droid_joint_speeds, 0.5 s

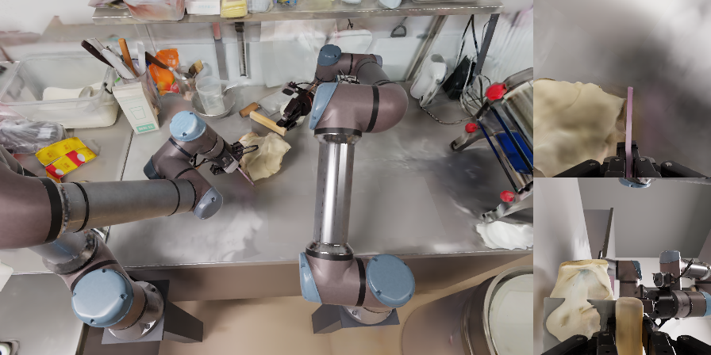R joints 82 -31 53 -23 -56 -88, 546 -121 142, -73 68 -2, -1 2 100, 28. L joints 41 -86 133 -159 -92 -85, 416 36 105, 23 -32 -92, -55 74 -39, 7. Camera -143 -31 923, 53 -3 -85, -6 -100 0

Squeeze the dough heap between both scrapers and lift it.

[0.07, -0.02, 0.04, -0.01, 0.06, -0.02, 1.00, 0.05, -0.09, 0.10, -0.01, -0.02, 0.05, 1.00]
